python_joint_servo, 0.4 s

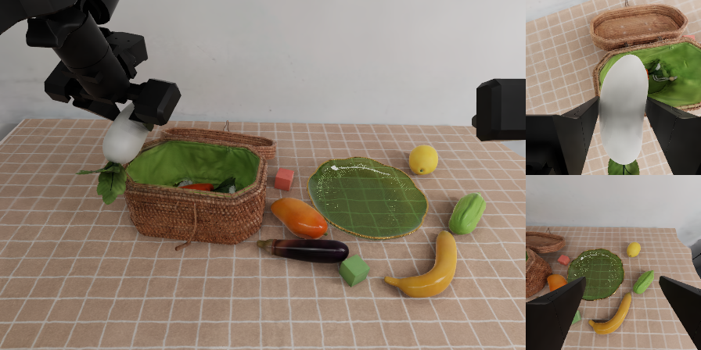R joints 1 70 78 -47 0 -1, 347 -296 303, 78 1 -63, 2 -100 1, 86. L joints -9 116 125 -75 1 10, 459 226 227, 39 -8 -92, -31 -95 -4, 49. Camera -4 34 511, 76 -3 -65, -2 -100 3
right.servo_j([0.010, 1.216, 1.359, -0.827, -0.001, -0.013])
right.gripper.move(0.086)
left.servo_j([-0.156, 2.030, 2.182, -1.315, 0.023, 0.171])
left.gripper.move(0.049)

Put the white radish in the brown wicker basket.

left.servo_j([-0.266, 2.118, 2.306, -1.211, 0.088, 0.549])
left.gripper.move(0.043)
